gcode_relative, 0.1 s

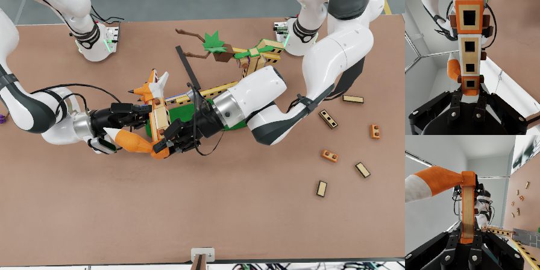R 566 -124 425, -5 96 26, 5 27 -96, 31. L 687 -83 443, 45 -86 -25, 6 31 -95, 41. Camera 867 30 1046, -34 -1 -94, 2 100 -2

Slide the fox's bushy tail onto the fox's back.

T1 G91 G1 X2.2 Y-0.3 Z0.3 A0.1 B0.1 C-0.2 S0.4
T2 G91 G1 X-2.1 Y-1.3 Z-0.4 A0.1 B-1.0 C0.4 S0.4
